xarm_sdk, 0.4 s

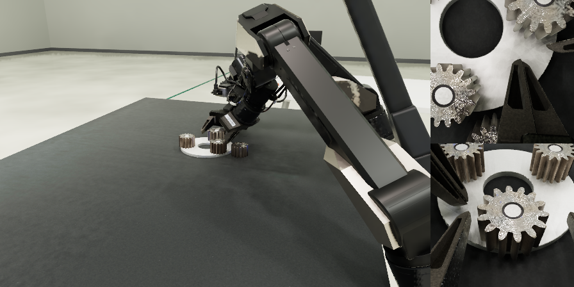R 382 -145 27, 18 96 -22, 98 -18 2, 77. L 341 -101 29, 55 -29 -78, -45 -89 1, 0. Camera 99 760 332, 29 -90 -34, -95 -30 0
right.set_servo_cartesian([382.4, -145.2, 27.4, 176.0, -77.4, 83.4])
right.set_gripper_position(646)
left.set_servo_cartesian([341.0, -101.2, 28.8, 179.1, -38.6, -26.1])
left.set_gripper_position(0)

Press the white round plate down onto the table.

right.set_servo_cartesian([381.4, -138.5, 15.2, 181.4, -77.2, 78.1])
right.set_gripper_position(639)
left.set_servo_cartesian([340.8, -98.5, 13.4, 179.8, -38.0, -26.9])
